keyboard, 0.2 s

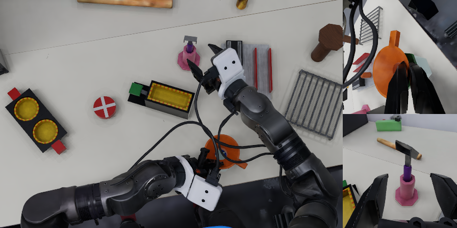R 64 855 370, -58 26 77, 80 1 60, 50. L 93 872 135, 77 60 23, -27 63 -73, 5. Camera 958, 0 96 27, 100 0 0

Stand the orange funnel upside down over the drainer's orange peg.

L> a4 r22 w10 k3 q2 l3 x5
